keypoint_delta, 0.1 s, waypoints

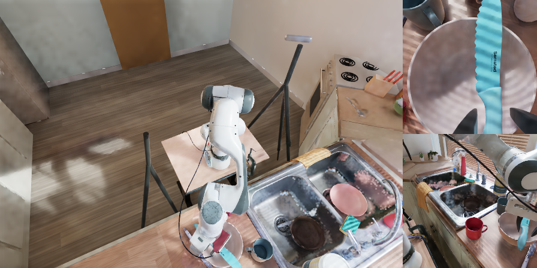R 34 1022 243, 0 100 0, -64 0 -76, 48. Camera 1124, 0 77 64, 100 0 0

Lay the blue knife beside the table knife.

R501500500497500498501500506
